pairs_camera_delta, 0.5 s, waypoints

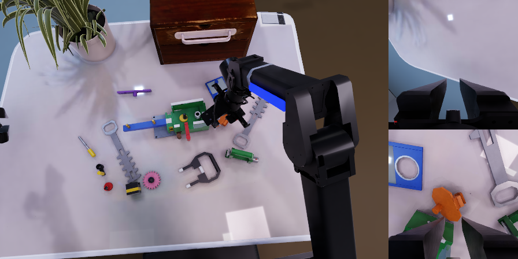R 107 -53 731, -9 33 94, 55 81 -23, 25. L -565 -22 630, -30 -18 94, -2 98 18, 22. Camera 759, -2 -30 -95

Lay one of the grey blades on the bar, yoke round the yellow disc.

R: position x=+99 y=+35 z=+25 rotation rx=+2.1 ry=-2.4 rz=-26.5 grip=-1 | L: position x=+0 y=+0 z=+0 grip=-1
